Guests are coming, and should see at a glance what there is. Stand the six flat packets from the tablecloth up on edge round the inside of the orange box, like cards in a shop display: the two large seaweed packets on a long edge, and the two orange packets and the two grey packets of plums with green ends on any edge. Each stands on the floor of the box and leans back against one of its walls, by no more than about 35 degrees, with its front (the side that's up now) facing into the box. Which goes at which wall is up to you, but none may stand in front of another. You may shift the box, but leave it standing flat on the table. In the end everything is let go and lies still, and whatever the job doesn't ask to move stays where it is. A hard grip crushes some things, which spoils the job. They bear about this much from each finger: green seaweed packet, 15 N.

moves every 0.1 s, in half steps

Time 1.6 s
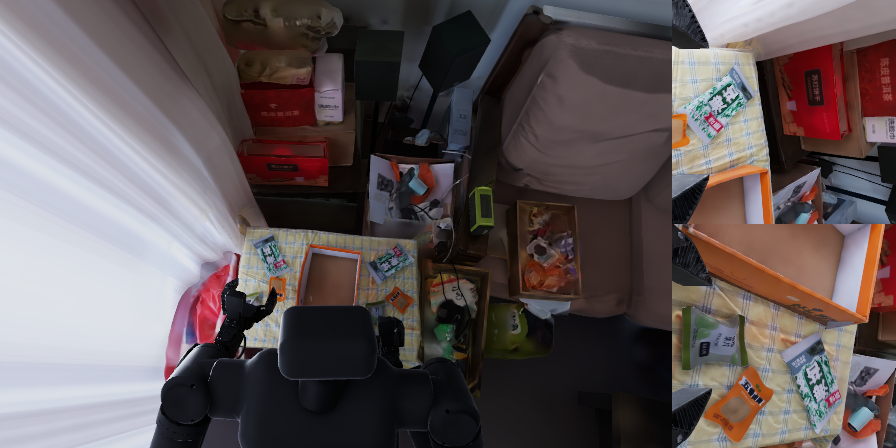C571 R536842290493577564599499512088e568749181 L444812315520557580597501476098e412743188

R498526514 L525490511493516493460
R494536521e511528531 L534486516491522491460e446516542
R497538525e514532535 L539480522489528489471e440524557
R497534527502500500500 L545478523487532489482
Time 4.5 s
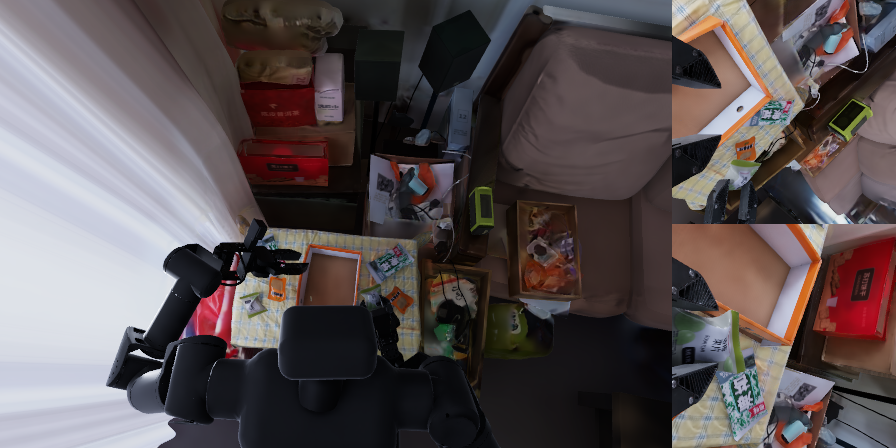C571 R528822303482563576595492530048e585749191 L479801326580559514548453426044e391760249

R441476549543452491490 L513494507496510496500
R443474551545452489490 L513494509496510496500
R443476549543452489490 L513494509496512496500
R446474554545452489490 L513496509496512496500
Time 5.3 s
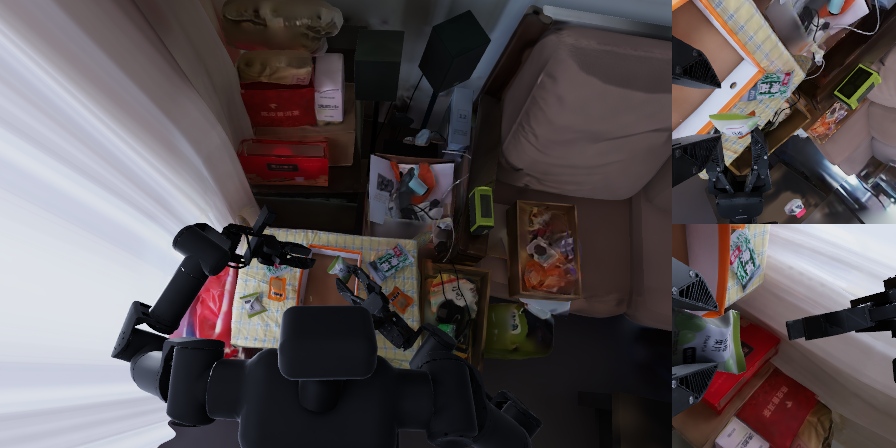C571 R505810323433517573556448564048e595758218 L485799328584554496532444423044e393759263

R466484542529470493490 L511496509496508496500
R477486531520480496490 L513500507498506498500
R486492520512488497490 L517504504
R491496507506494497490 L530514501500502498500
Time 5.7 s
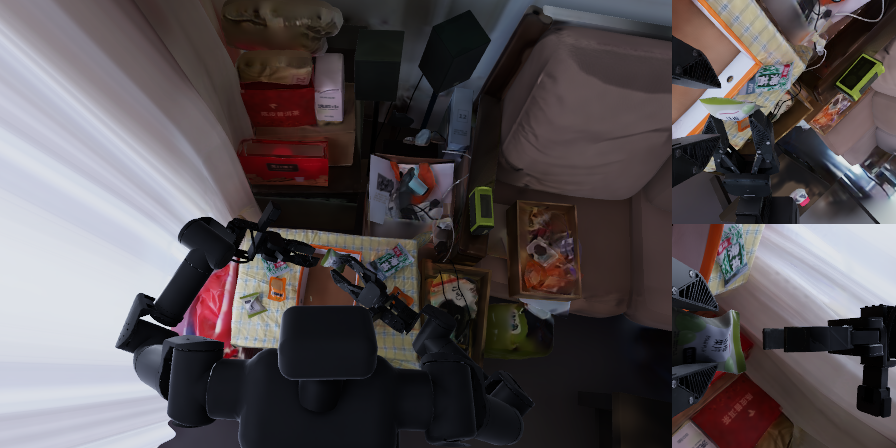C571 R501808328425511565547439564048e594762228 L488799329584553492529443423044e394758267

R494498503 L540522498e519510512
R496500500 L542526495e521510512
L538524496
L526516499500502500460
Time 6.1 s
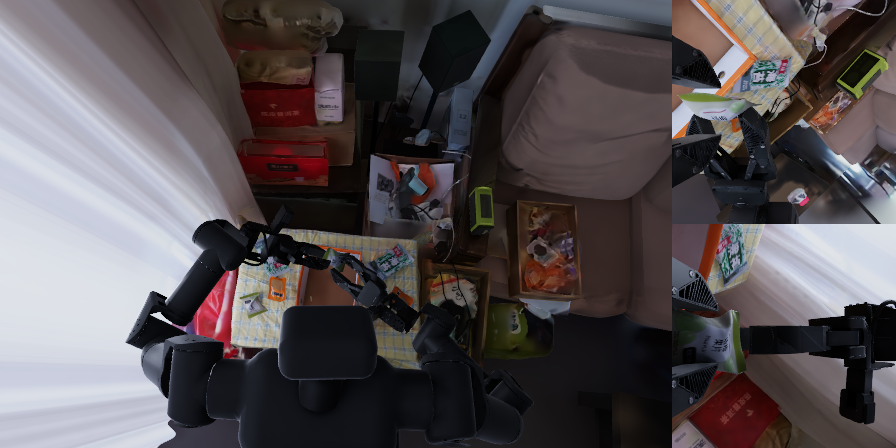C571 R501807329425511565546438563048e594762228 L496804328585552491528442424039e398761268

L514510500500502500460
L506504503500500502466
L509496495500502498485
L509494493500502498491
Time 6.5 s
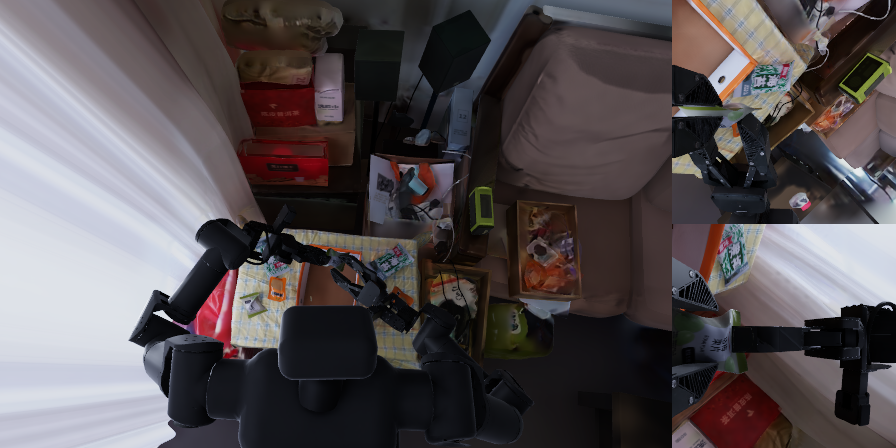C571 R501808329425511565546438563048e594762228 L496806329584554492530443423010e399761269

L507494493500502498491
L507494493500502498491
L507494493
L507494493
L507494493
L507494493
L507494493
L507494493
L507494493
L507494493
R503498494502498500529 L508496495
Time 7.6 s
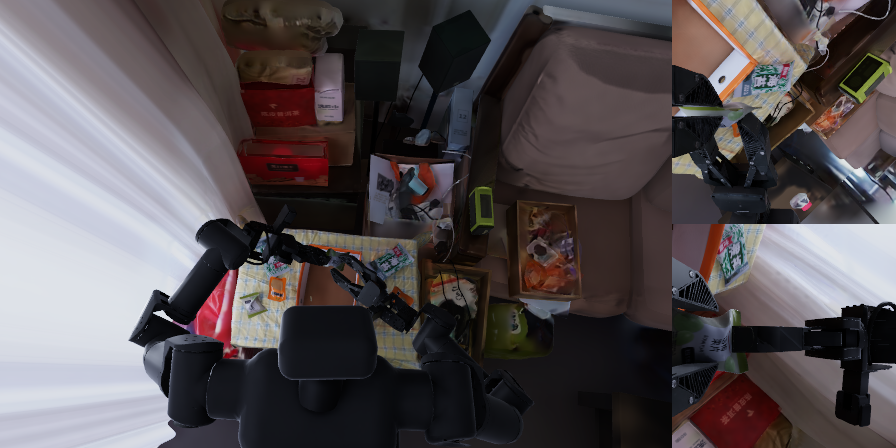C571 R501807328425511565546438563050e594761228 L496806329584554492529443423010e399761270

R507498489502498500529 L508496495
R530502477496502498522 L504496498505506506491
R549504466494504497508 L492502505510510515491
R568518460481508492500 L489502513519520528491
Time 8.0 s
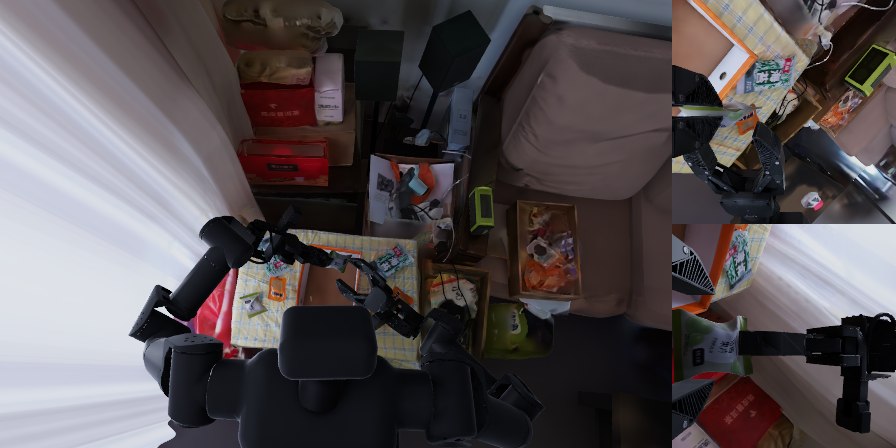C571 R507808324426514565545439565075e599757225 L497805328580559489527448419010e400759274

R578532459468514487500 L486504516525528540491
R580546459456518481500 L488498517529532545491
R578556461447520476500 L488500519531534547491
R576554463445520474500 L488502517531534545491
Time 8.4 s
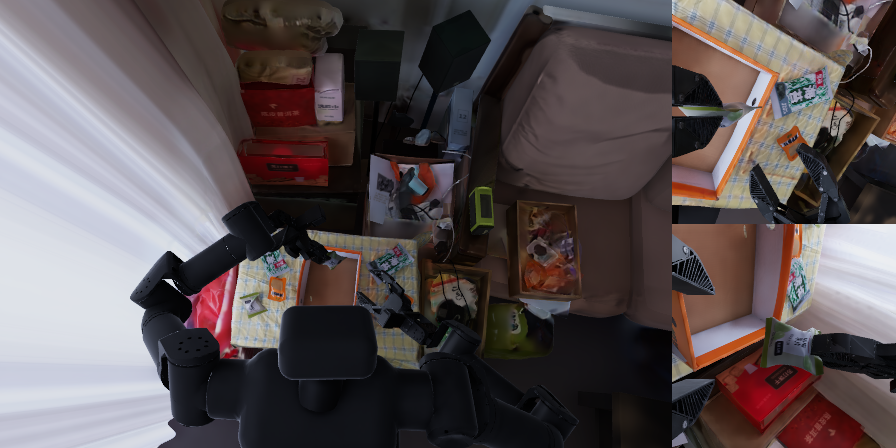C571 R524819317440547564547457577075e609744219 L495806330554583487520473406010e402750290

R575552466445520476500 L490506517529534543491
R575552469445522476500 L490512515527532541491
R577552471445522476500 L490516517527528539491
R574546478447520476500 L488520515526528537491
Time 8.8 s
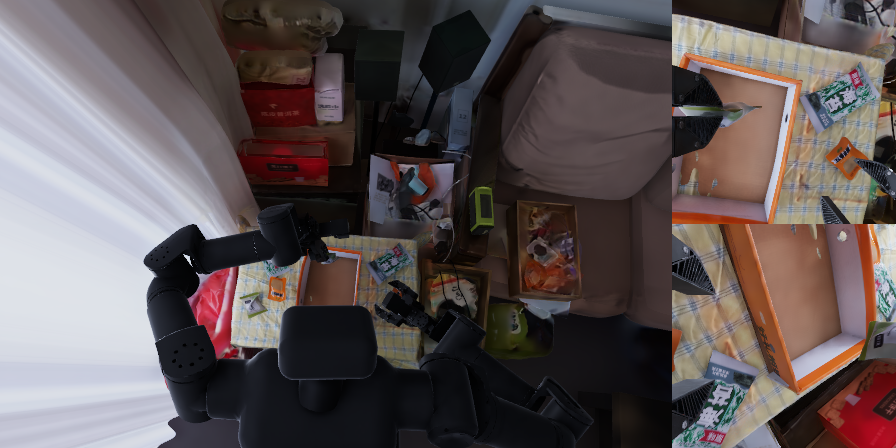C571 R541833308461581543554483582075e612741221 L493809332526596495503494400010e411739304

R577544485449522476500e476546539 L488520517526528537491
R562536495457520479500e473550545 L488516517522524534491e556448548
R550530498466516484500 L490512517519520528491e553454538
R532518502479510490500 L490506517514512519491
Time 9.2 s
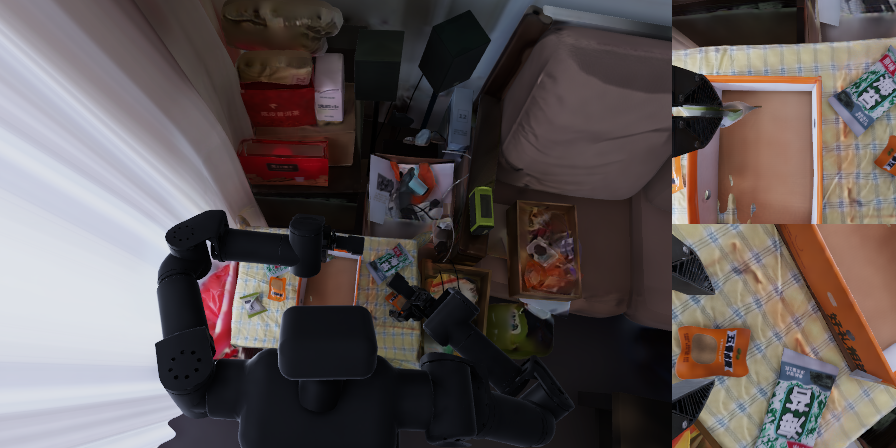C571 R553841304477595520563499577075e608749230 L492813334506600506486507401010e420730313

R521510504489506493500 L493504511509506511491
R506504501496502496500 L495502511505502506491
L497498508
L497498508
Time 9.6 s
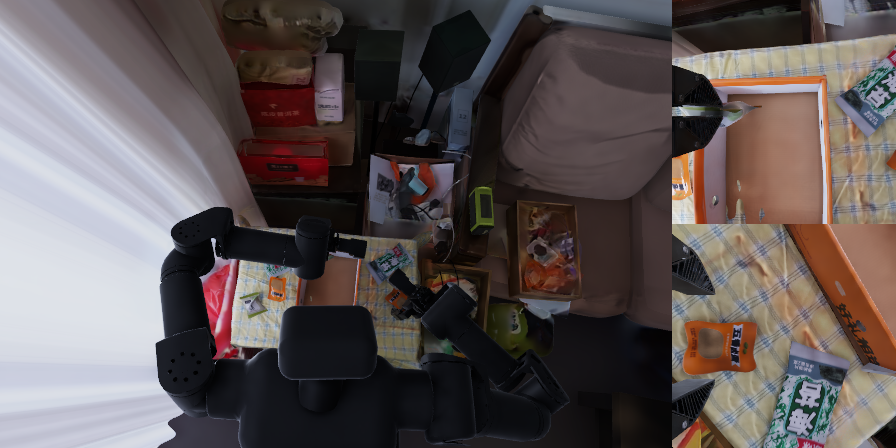C571 R554842304480596517564500577075e607750233 L491813334502600508483508402010e423728314

L497500506
L497500506
L499498506
L498498504
hold
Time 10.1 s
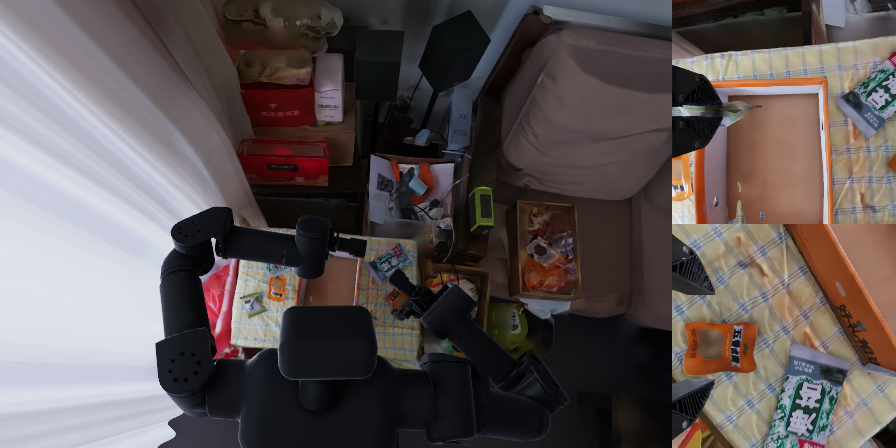C571 R554842304480596517564500577075e607750233 L491813335502600508483509402010e423728314

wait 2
R502508502 L500514500500498500505
R500516504500502500500 L500526500
R499530506 L500556496
R497540508500504500500 L502576496
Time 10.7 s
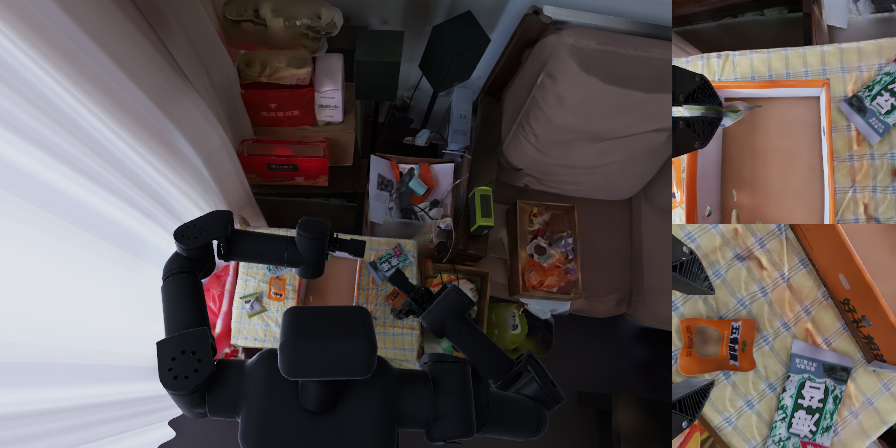C571 R555846305480597517566500575075e606752233 L491820336502600509485510402010e423732312

R497544506 L497586490
R493542507 L499582490
R495532507 L499560492
R496520504 L501542492
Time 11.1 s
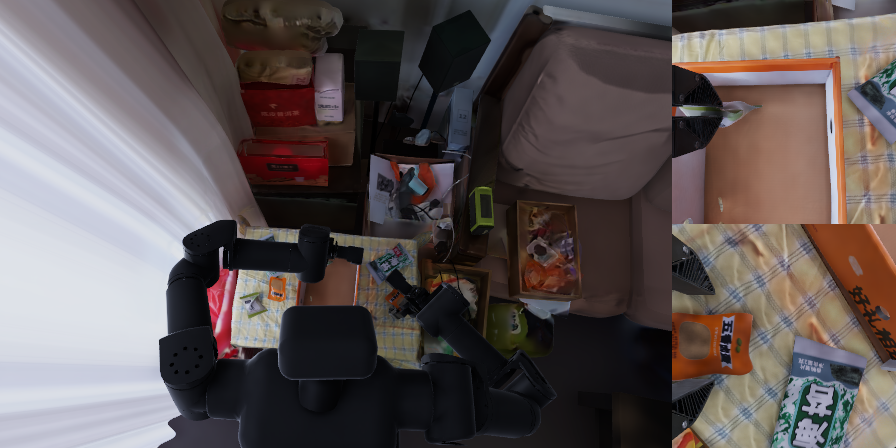C571 R554854306480597517566500575075e603755234 L490834335502600509485509402010e424739309

R496508502500500500495 L504520498504502500514
R498504500500500500495 L502512498506502499506e500502498
R498500502502500500490 L504504500518500496500e493512491
R500500502502500500490 L503498506530500495500
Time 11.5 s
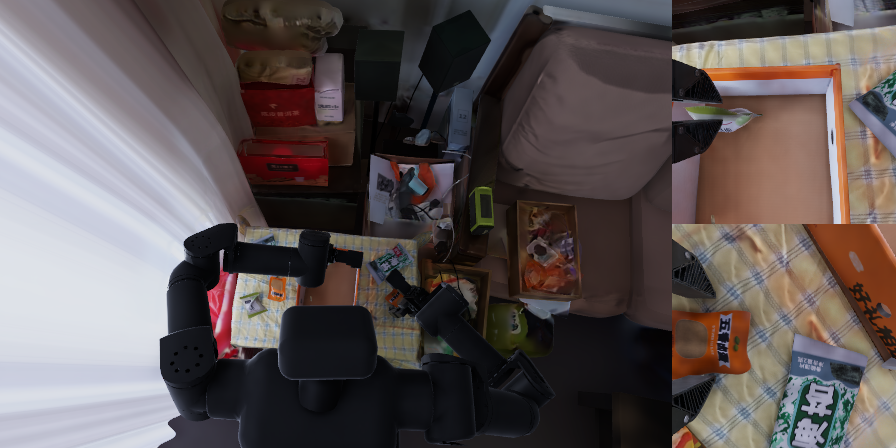C571 R554854307481597517567500575068e603755234 L491835337503598520484520403017e424741308

R498500498500500502490 L504500502530500495500
R498500498500500502490 L505502508530500495500
R500500498500500500490 L506502515522500496522
R500502498500500500490 L506504519514500496522
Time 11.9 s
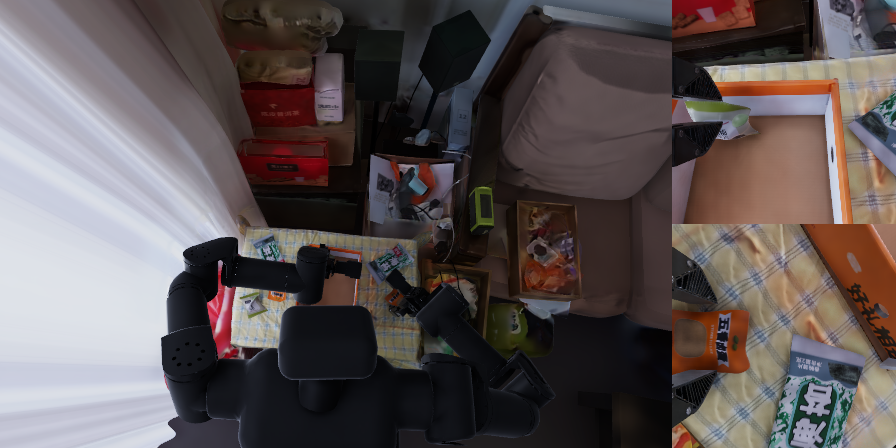C571 R554854307480596518567500574060e603755234 L492835341506592538485539409026e422747303

R500502498500500500495 L505500530510500499516
R500502498500500500495 L505502526504500500506
R500494498500500500495 L506488515
R500486498500500500505 L503478506
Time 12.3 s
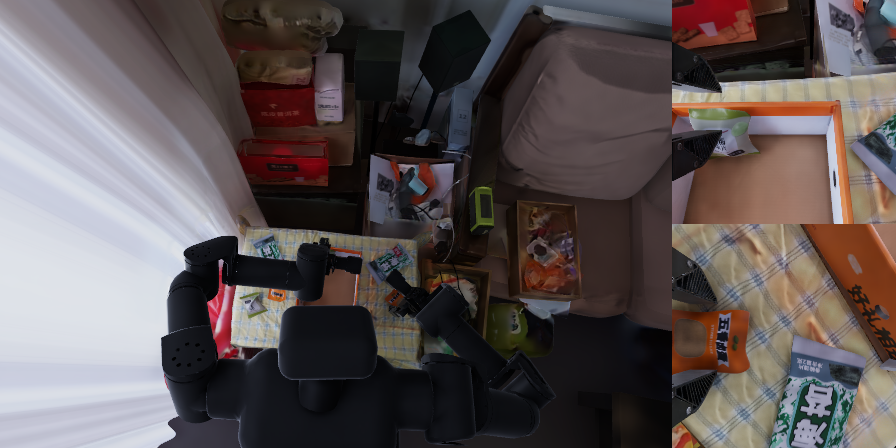C571 R554854306480596518567500575060e603755234 L492834345507591541485542410037e421746304

R500462500 L501456492496506498500
R500440504 L496438484492508499500
R499420506 L490424483490522497500
R499408506 L489426475487536493500e427390532
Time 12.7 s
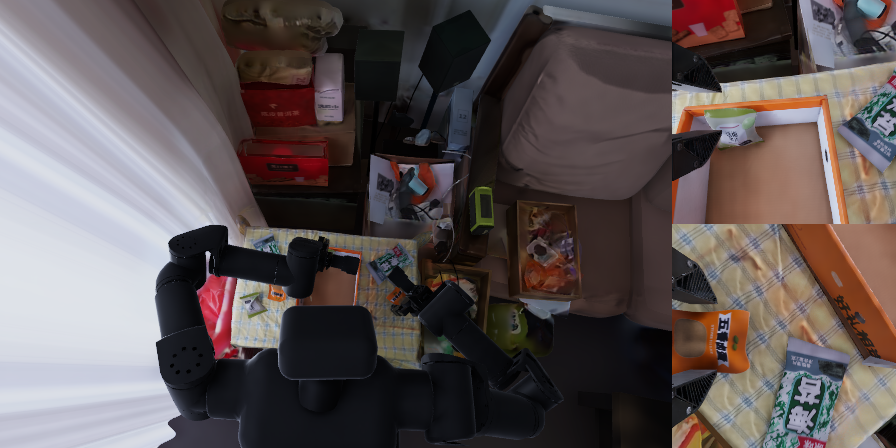C571 R554844306481597517567500574060e605753234 L492824341512593534478536409037e417738308

R499418506 L480440482493538493500
R499432508 L480454484495538492500
R498460504 L484476486496524496500
R499478506 L488488497500510498500
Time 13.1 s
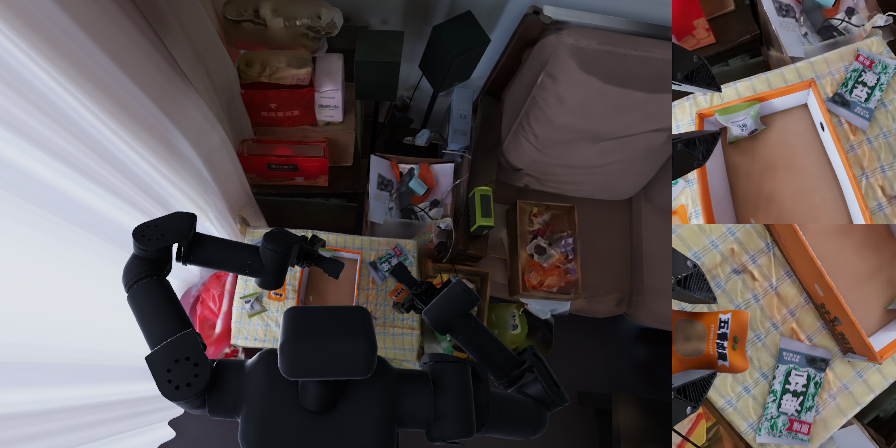C571 R554830306480596517567500574060e607751234 L489814337524594525458533415037e403720309

R500490504 L500496496
R498494504
R498496502
R498496502
R498496504e505494509
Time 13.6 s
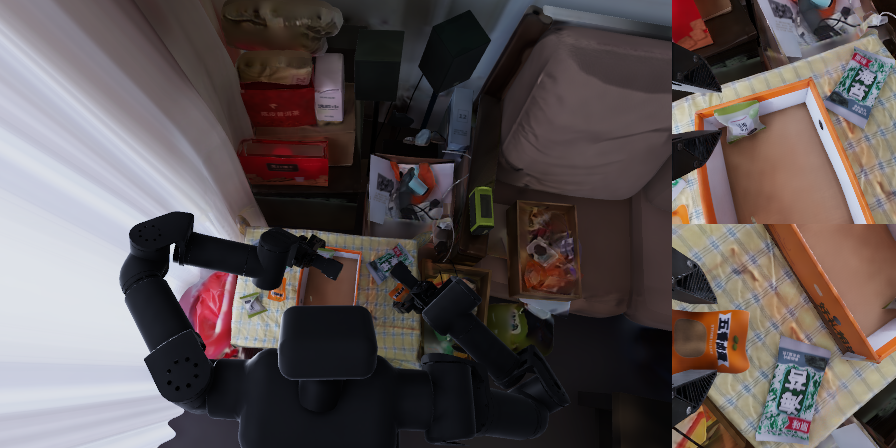C571 R554830306480596517567500575060e607750234 L488814337525594525458533416037e402719309

R498498502e505494509
R505498508
hold
hold
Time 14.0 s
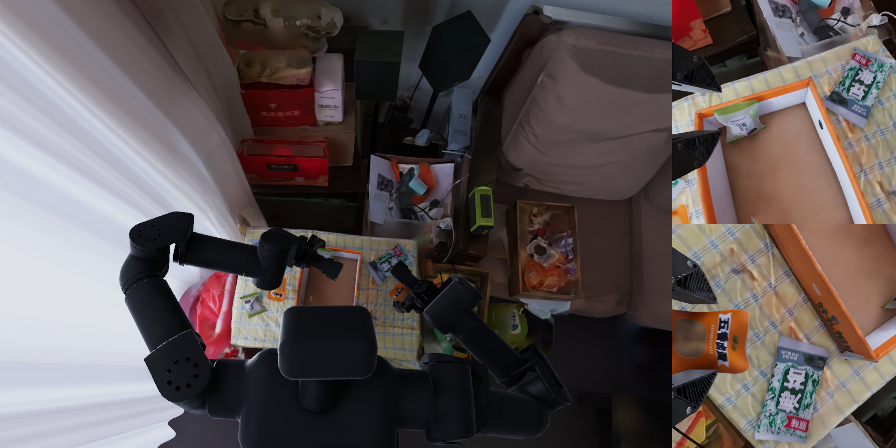C571 R554829307480596518567500575060e608750235 L489814337525594525458533416037e402719309

hold
hold
hold
R484496502499496508500 L498496496498504500500
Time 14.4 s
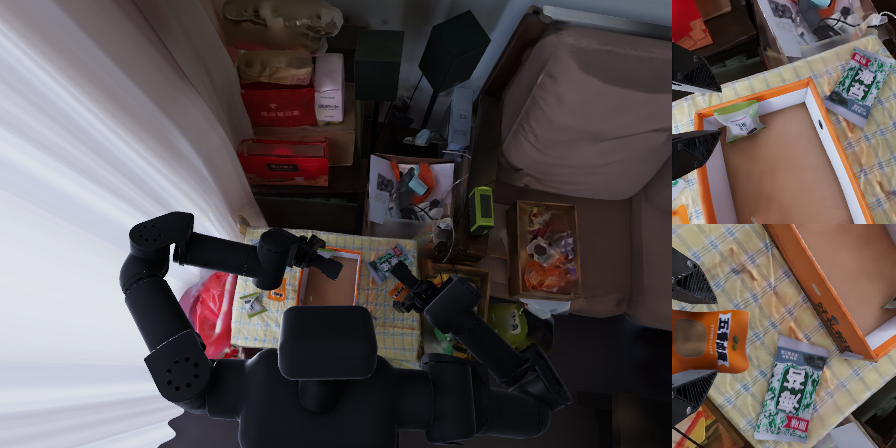C571 R553829307479596518566501575060e608749235 L489814336525594524457533416037e401719309

R468492504500494514500 L495492492498510498500
R440482507499486530500 L489482491498520496500
R414476508501480544500 L482476484495528494500
R407474510501478548500 L478468482493532493500
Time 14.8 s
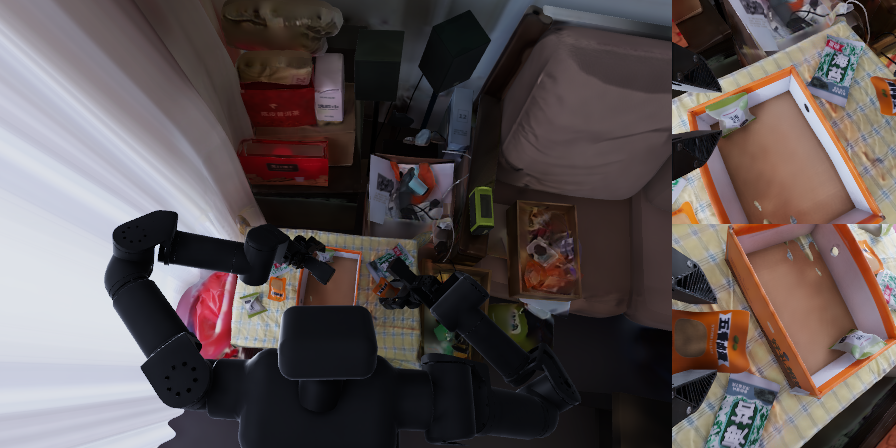C571 R538824309453587514554516582060e610747236 L488810332532593515444532424037e395712306

R392472506498474555500 L476466481493536493500
R388470508498472559500 L474464485493536493500
R389470514500474558500 L474464483493536493500
R387470517500474556500 L476464485493536491500
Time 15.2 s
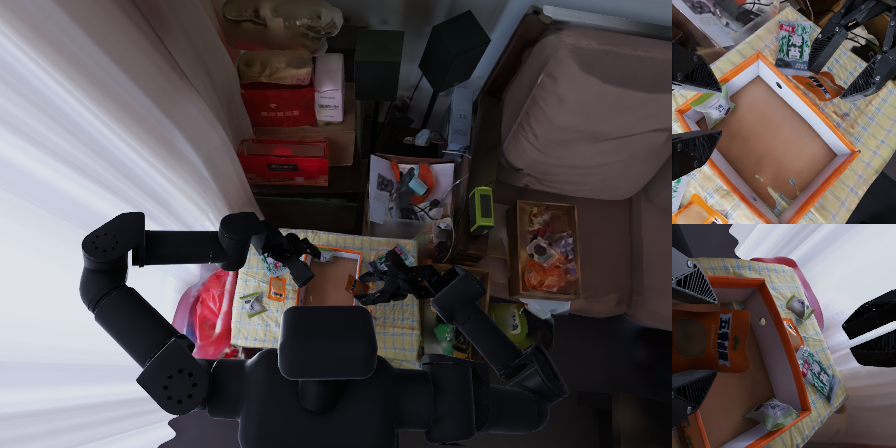C571 R514817310419559500525534591060e605752239 L484803326540592498426531441037e387705300

R383468517500474558500 L476466483493536491500
R389468518500476554500 L476468485493534493500
R397472515500478550500 L478468484493534493500e491502491
R417478515500484540500 L483472488495530492500e496506496
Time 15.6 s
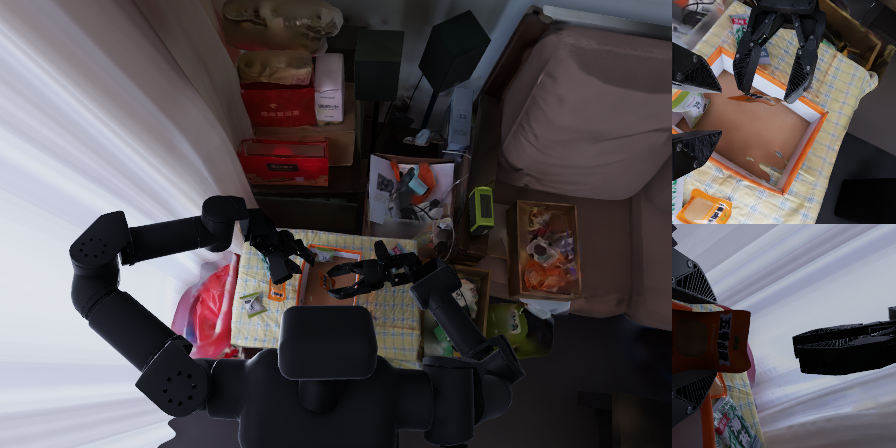C571 R492810313404524484494537593060e590764248 L480796320543588481414533461037e384704298

R435484511499488530500 L487476489495524492500
R459488509500492520500 L495492491495518494500
R475492507501496512500 L503506494498512496500
R490496503 L513528489500506498500
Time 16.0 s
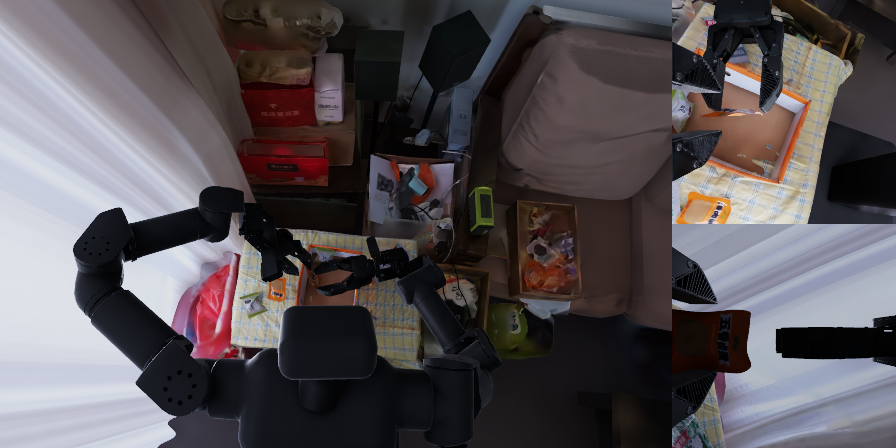C571 R484809314403512479485536592060e581768252 L480795318543586474411536471037e386705299

R496498500 L521542486
L518542484
L517534486
L509522493498500500463
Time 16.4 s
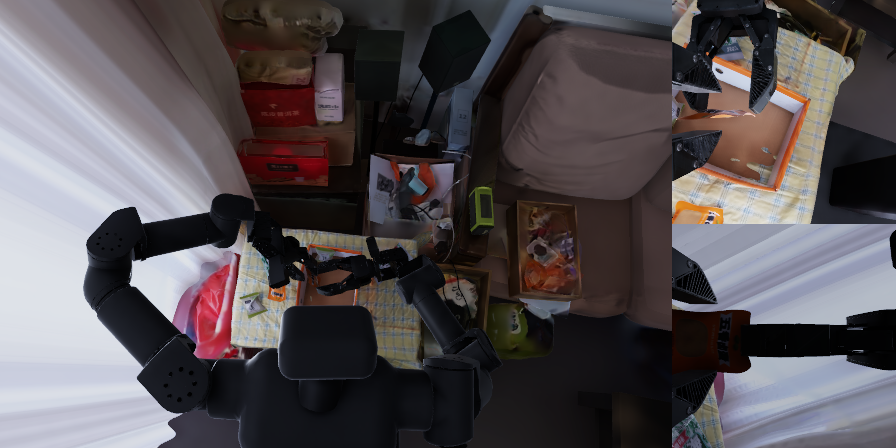C571 R484809314403512479485536592060e580768253 L483802316543586474411536472032e388708301

L504512498498500500463
L502504502500500500473
R498498500500498500490 L502502500500500498492
L504500500500500498495
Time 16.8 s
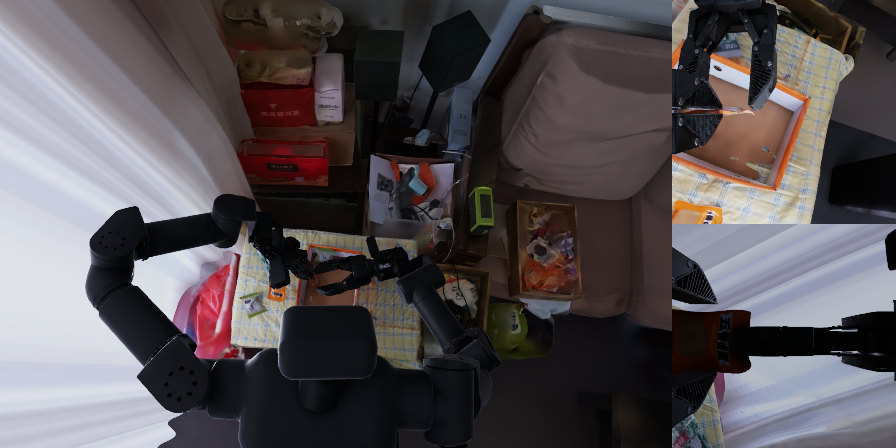C571 R484809314403512479484536592060e580768253 L483803316543586473411535472006e389708302

R498498498500500500504 L504500500500498500495
L504500500500498500495
R498496498
R498496500
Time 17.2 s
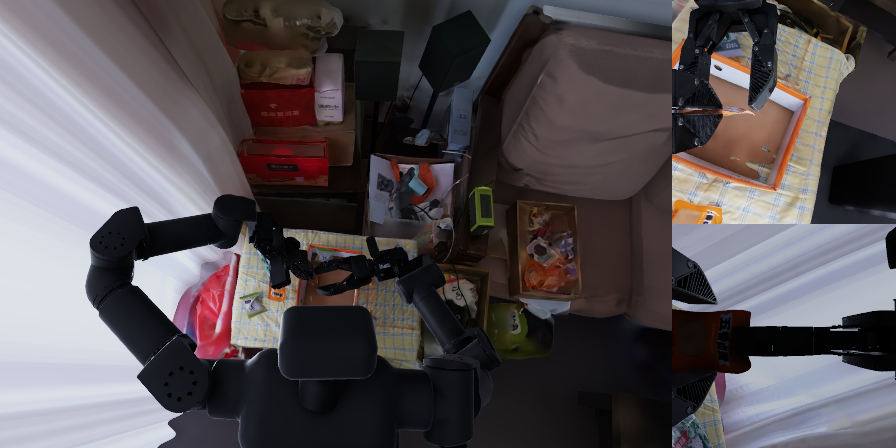C571 R484809314403512479485536592060e580768253 L483803315542587473411535472005e389708302

hold
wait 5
R504496502500500502518
R512496503500500502518
R539500510502498498513 L502500496498490504495
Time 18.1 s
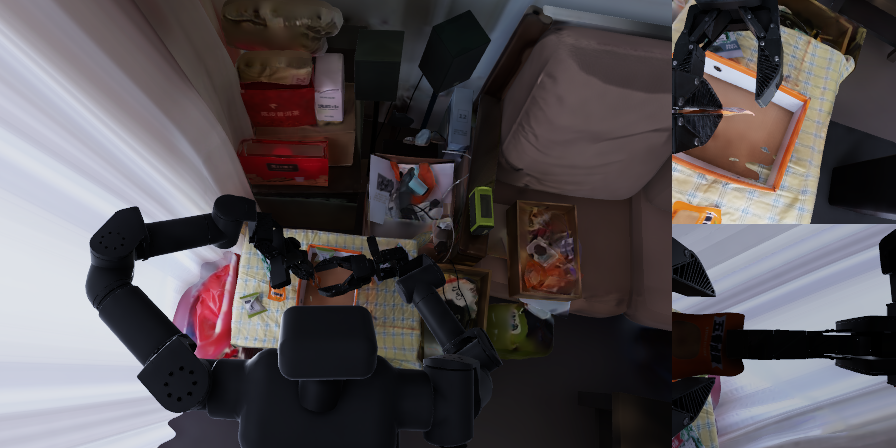C571 R485807314403510478483535592074e581768253 L483803315542587474411535470005e389708302

R564508517503498492505 L501502490499482508495
R590524532512494481500 L500502478498468518495
R603536539519488472500 L499502470495456525495
R610552550528482459516 L502500460495452527496
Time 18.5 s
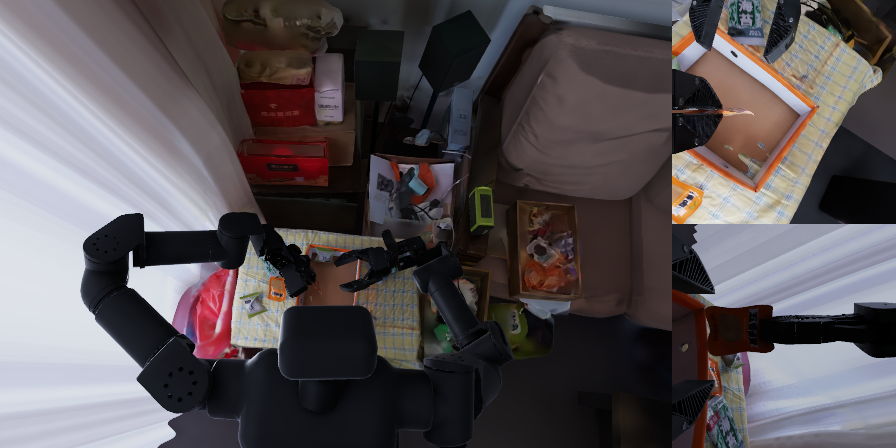C571 R502812319408527472480528594078e587763258 L483804312535592483419521445005e388708301

R610562552533476452516 L502502460495448529496
R613562554535474450512 L505504457495450529496e540530530
R615564554535474450505 L506510459497454527496e556550536
R615562554535474450500 L509516459496456523496
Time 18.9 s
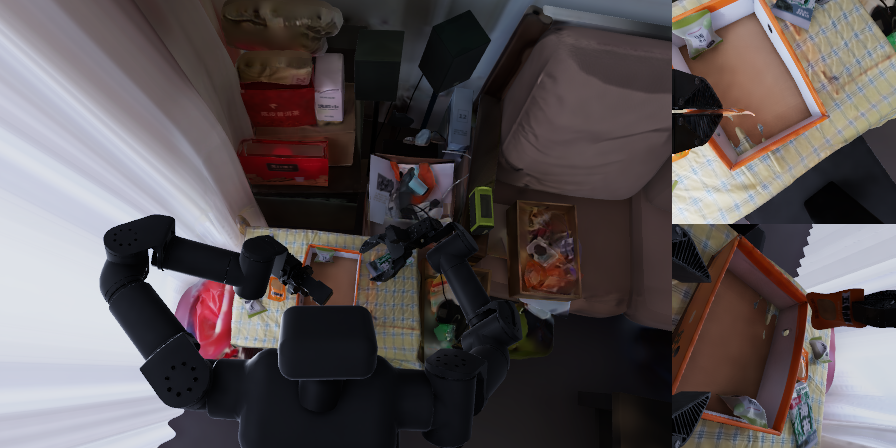C571 R521823327427560468469513594093e590757268 L483806306521597491440506420005e394713305

R614562552535476450500 L510518463494458523496
R614560552535476452500 L512520464494460521496
R614560550535474452500 L512522466496458521496
R600552545529478456500 L511522469494462519496
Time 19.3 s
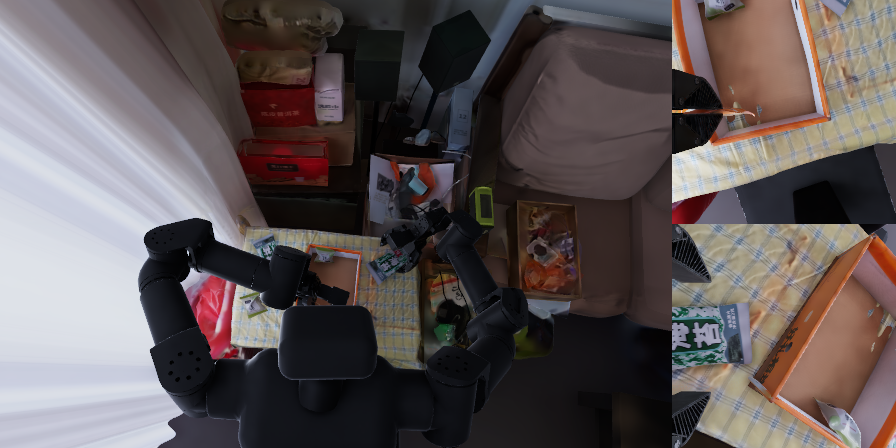C571 R545838338463590478452502587093e592751275 L483812298508599491465494406005e410727310

R587542537524482463500 L504512483498458522496e591470544
R559526524515490476500 L505502487500464520496e579464538
R540514512509496487500 L507496491500470516496e564460533
R523508506503500494500 L506492499501478512496e543468521
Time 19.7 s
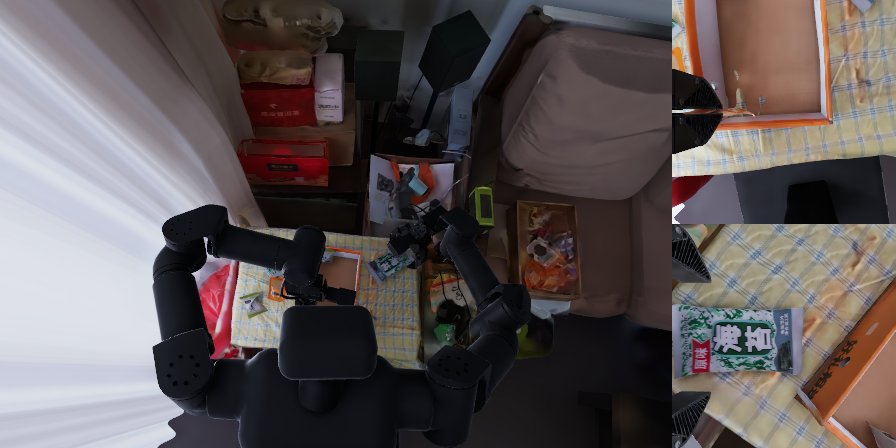C571 R554842342477596485445500584093e593749276 L484813294501600491480491402005e420724315

R516504502 L501494510503488506496e521482512
R512502503 L499500508
R512502503 L498500504
R512502503
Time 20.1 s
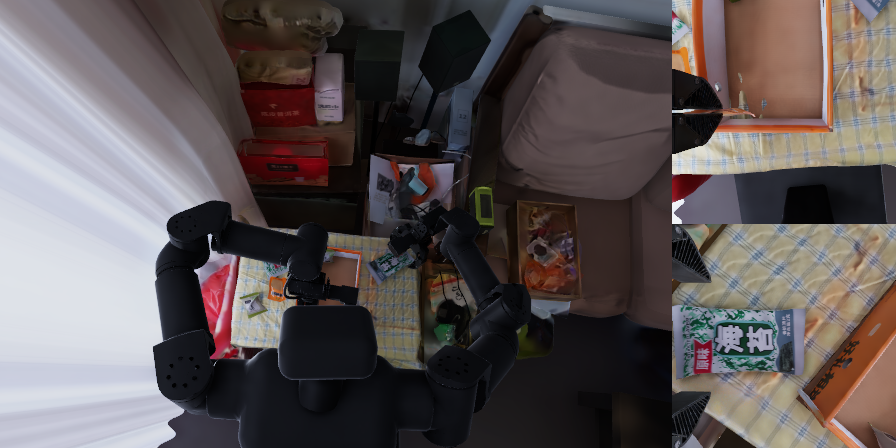C571 R554843342477596485445500584093e593749276 L484813295500600491483491402005e422722316

R512502503
R508502501
R506502499
R506500499
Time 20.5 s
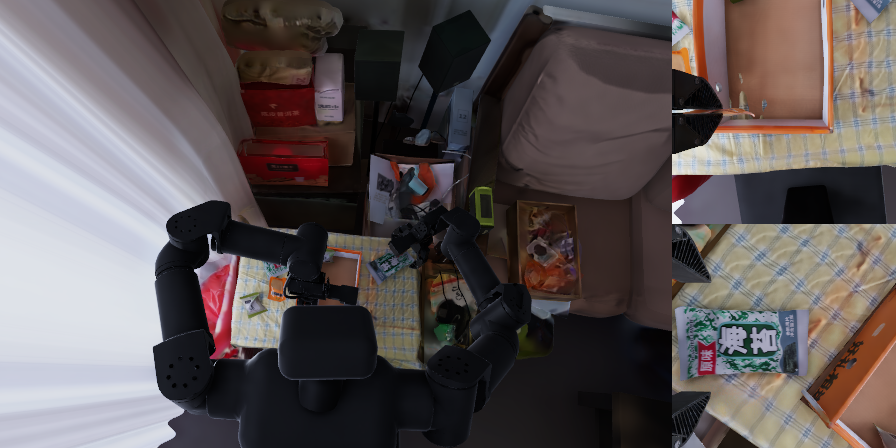C571 R555843343478596485446500584093e593749276 L484813296500600491484492402005e422722316

hold
hold
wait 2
R498508500 L500514500500500500506
R498516500 L500526500
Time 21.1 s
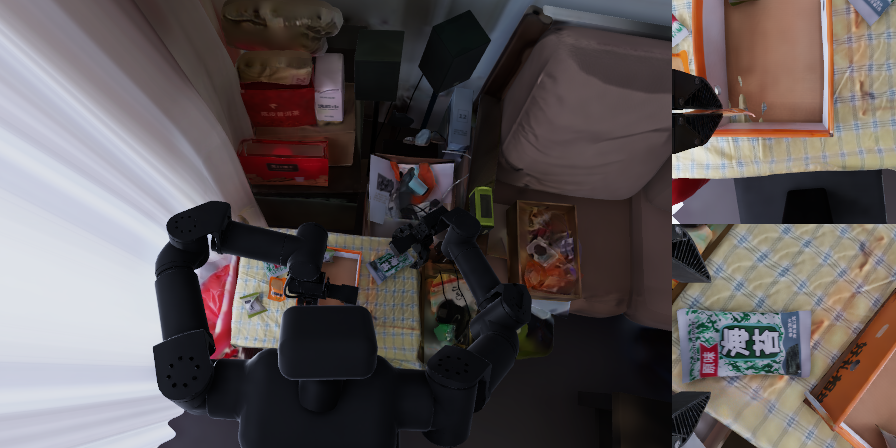C571 R556844342478596485446501584093e593749277 L484814296500600492484492402005e422722316

R494530499 L500554496e508508499
R494540499 L500576498e512510501
R492544497 L494580499
R492540497 L496576496
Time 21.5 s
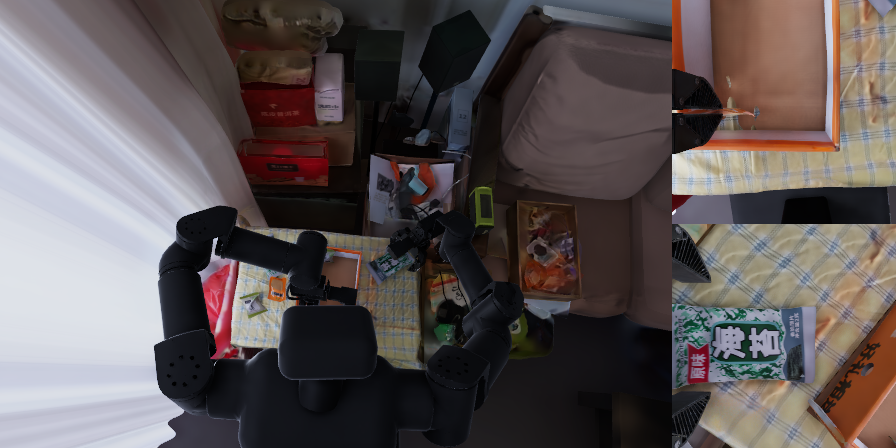C571 R555852342478596485446501584093e589751278 L484829298500600492484493402005e423725315

R492528499 L497556490
R494516499 L497538490e516502502
R496506500502498500495 L502520496496500502514e517488508
R498502502502498500495 L496508500494500503507
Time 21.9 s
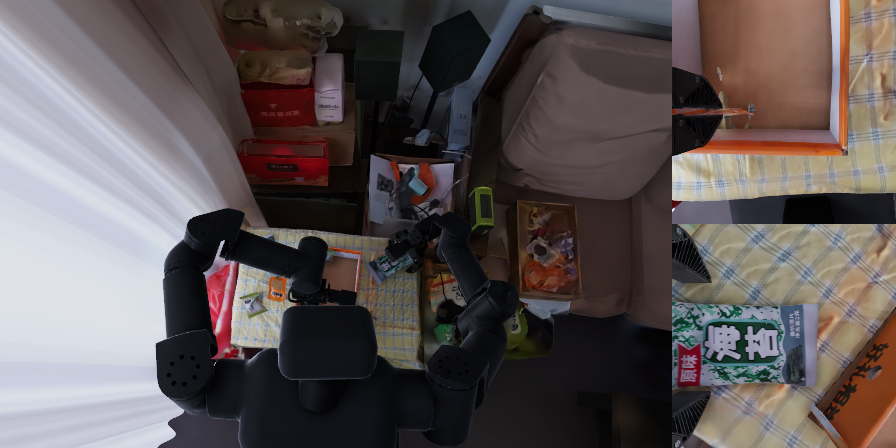C571 R554855342479597485445501584091e587751280 L484836296499599490484490402010e426726316

R496500500500500502492 L500500502482500502500
R498500500500500502492 L500498502470500505500
R496500502500500502492 L501496508471500507500
R496498502500500500492 L498496500470500505500
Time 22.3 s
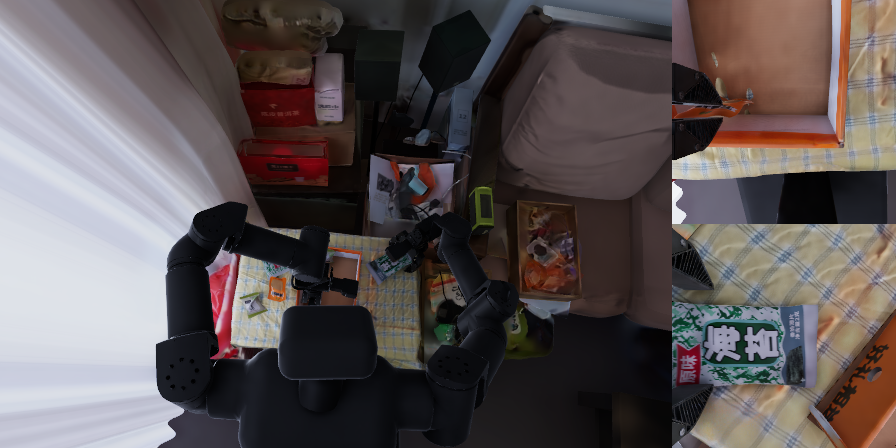C571 R554855342478597485445501584081e586751280 L484835295496595468485468406013e429722317

R498498502500500500492 L497500488478500504525
R498500500500500500492 L494502481486500504525
R500500500500500500492 L497500470490502501519e495520492
R500500500500500500492 L495500470496502500507e489524491
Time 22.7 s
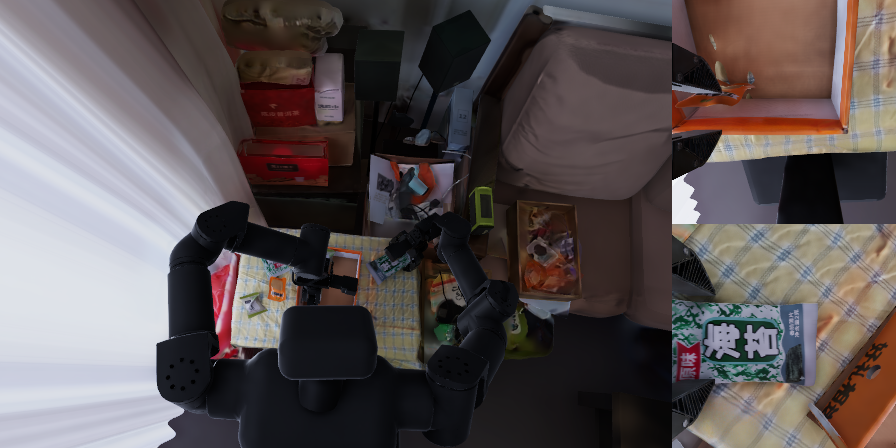C571 R554855342478597485445500584074e586751280 L483835292494591460485460410036e430722317

R500500500500500500492 L501488476
R500500500500500500495 L503478490
R500494500500500500506 L503456508508502499500
R500486500 L502440518516504496500
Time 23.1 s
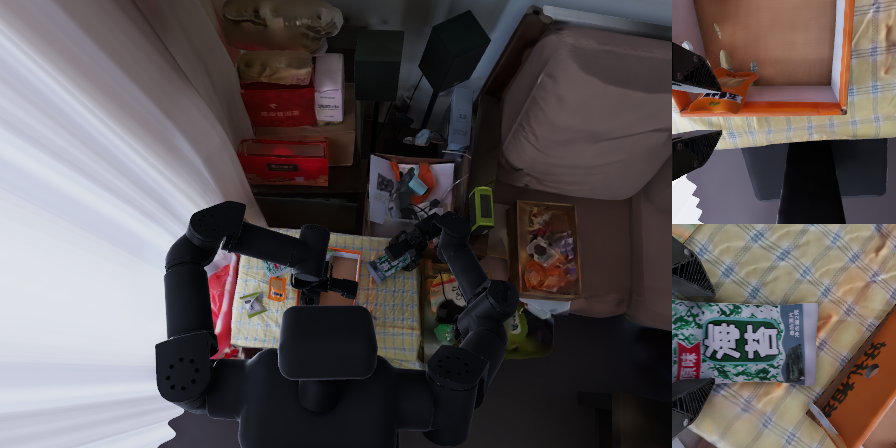C571 R554854342478597485445500584073e587751279 L482829290494592462484462409037e427721317

R500462498 L505430528527514491500
R502442498 L500430532537524488500
R500422500 L500436536545532485495
R500412500 L496442541549534485495
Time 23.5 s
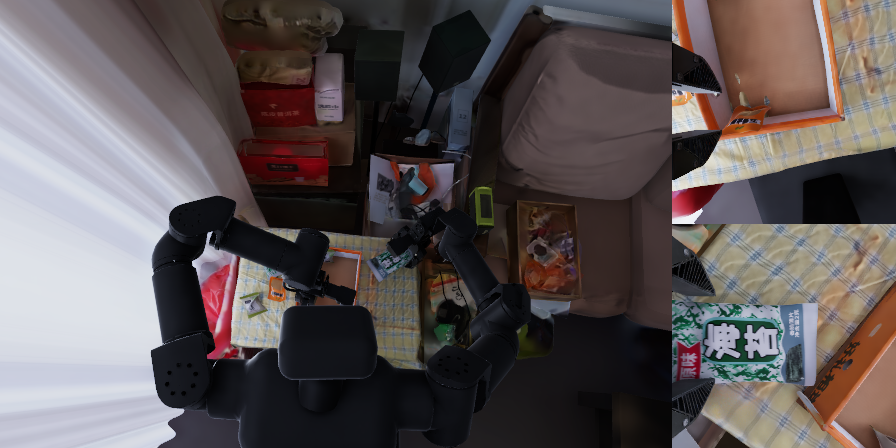C571 R554841342479596485445501584073e594749276 L482816298499600492466492406035e423712318

R500422500 L497454528539530488492
R502438500 L498464520531524490494e503448506
R502466498 L498478514519514494500e513448507
R500484500 L495490509510508499500
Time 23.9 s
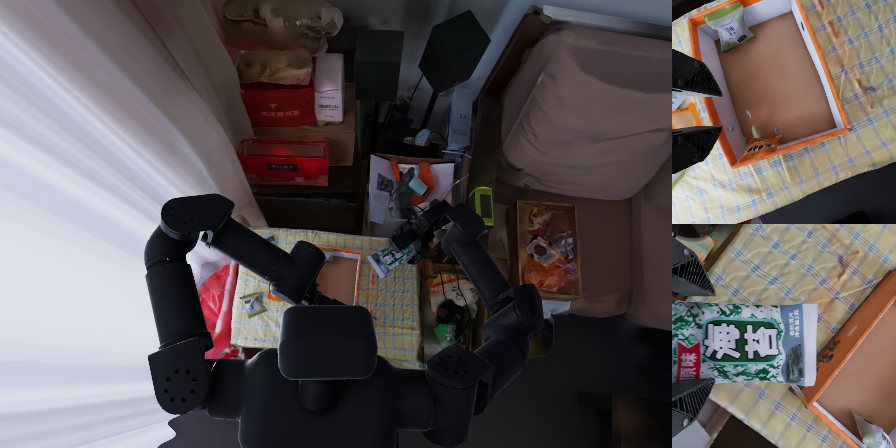C571 R553830342478597486445500584073e599746274 L482810303505599511453512412029e422705319

R502496498 L496496504
L500500498e508490501
Le508490501
hold
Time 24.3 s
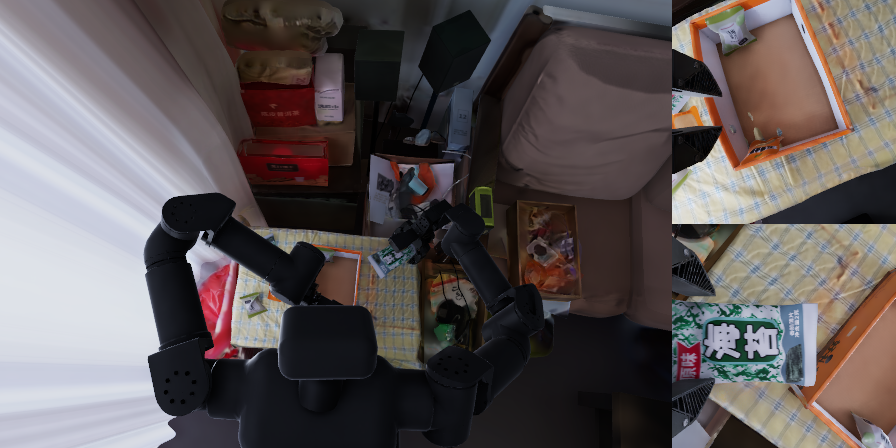C571 R554830342478597485445500584073e599745274 L482810303505599512452513413029e423703319

hold
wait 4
R487496495496506502500 L500496500502502500500
R475492491490512503500 L498494504506504499500
R448486482479524508500 L497488508512508497500
